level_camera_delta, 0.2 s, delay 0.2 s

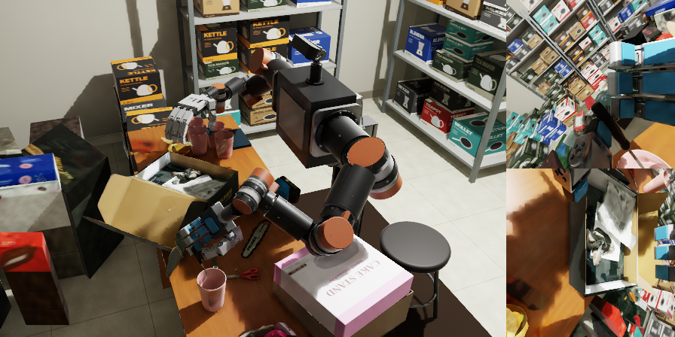R -243 1054 1811, 0 99 -16, 87 7 49, 126, tips -101 -37 149, -153 -186 136, -124 -205 134, -97 -224 130. L -192 1083 1097, -73 18 -66, -60 29 74, 8, tips -98 75 129, -86 95 121, -56 101 110, -30 115 102. Camera 1305, 0 56 83, 100 0 0

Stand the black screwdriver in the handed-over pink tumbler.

R500500500500500500502t500500500i500501500m501501500r500500500 L509566502500500499499t500500500i500501501m500500500r500500500
